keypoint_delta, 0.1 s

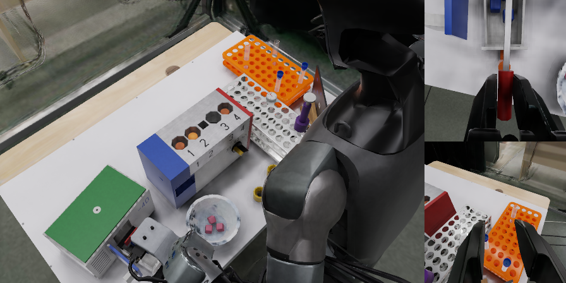R 222 530 645, -89 38 27, 29 2 96, 30. L -76 700 184, -27 95 18, 55 -1 83, 15. Camera 773, 0 84 55, 100 0 0

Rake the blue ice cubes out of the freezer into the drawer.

R500500500498499495501500504 L504500496488498487504498512
